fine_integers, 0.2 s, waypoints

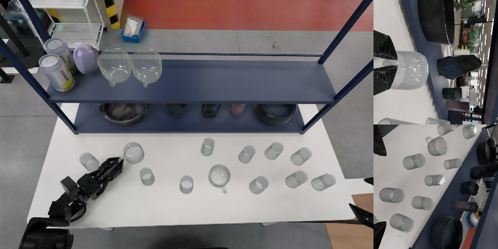R 281 -479 223, 58 52 -63, 67 -74 1, 95. L 455 236 29, 76 -63 -17, -64 -77 0, 9. Camera 148 16 849, 49 -5 -87, -3 -100 3
28121,-47926,22341,-24138,-9366,-11555,9460,45505,23646,2881,19876,-7247,16769,939

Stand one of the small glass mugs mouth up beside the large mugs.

28218,-47915,22402,-23996,-9309,-11684,9460,45544,23691,2796,19968,-7262,16705,0
